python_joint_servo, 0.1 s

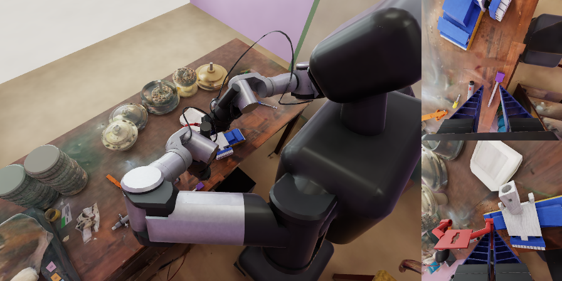R joints -57 -33 53 -99 -45 72 20, 427 12 111, 37 28 -89, -58 -67 -46, 8. L joints -79 61 -92 -112 70 61 93, 332 172 77, 8 -5 -100, -98 -16 -7, 38. Camera 49 386 910, 37 -39 -85, -72 -69 0
right.servo_j([-0.999, -0.569, 0.928, -1.728, -0.783, 1.253, 0.355])
right.gripper.move(0.008)
left.servo_j([-1.387, 1.064, -1.603, -1.961, 1.224, 1.067, 1.625])
left.gripper.move(0.038)

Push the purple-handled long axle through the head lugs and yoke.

right.gripper.move(0.000)
left.servo_j([-1.386, 1.047, -1.626, -1.939, 1.249, 1.062, 1.753])
left.gripper.move(0.039)
